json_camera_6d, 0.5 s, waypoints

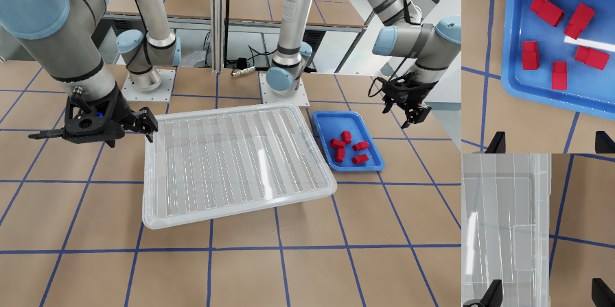R -250 -29 469, -6 49 87, -98 14 -15, 88. L 622 -127 697, 18 62 77, -21 -74 64, 88. Camera 707, 6 -49 -87
{"right": {"position": [-0.250, -0.029, 0.469], "rotation": [0.196, 0.858, -0.475, -0.979, 0.142, -0.147], "gripper": 0.088}, "left": {"position": [0.622, -0.127, 0.697], "rotation": [-0.963, 0.270, 0.003, -0.205, -0.739, 0.641], "gripper": 0.088}}

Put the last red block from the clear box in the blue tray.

{"done": true}
